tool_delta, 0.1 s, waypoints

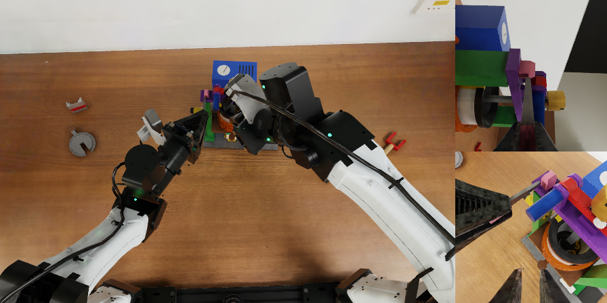R 23 529 283, -52 70 48, 67 0 74, 15. L -50 561 307, 53 4 85, 0 -100 5, 12. Camera 787, 1 93 37, 100 -1 0

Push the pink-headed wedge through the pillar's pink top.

R499500502500499501499 L499496502501499500488
